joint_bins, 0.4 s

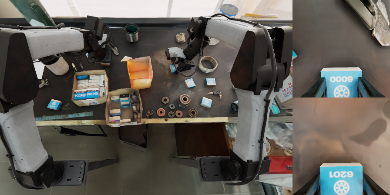R joints 9 141 115 -65 -24 -91, 453 -171 16, -7 41 -91, 99 17 0, 49. L joints -15 129 93 -29 -6 -13, 507 190 20, 43 -1 -90, -1 -100 0, 37. Camera 52 -2 548, 41 -3 -91, -2 -100 2

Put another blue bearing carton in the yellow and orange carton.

128 128 128 128 129 128 55 128 128 128 128 128 128 72
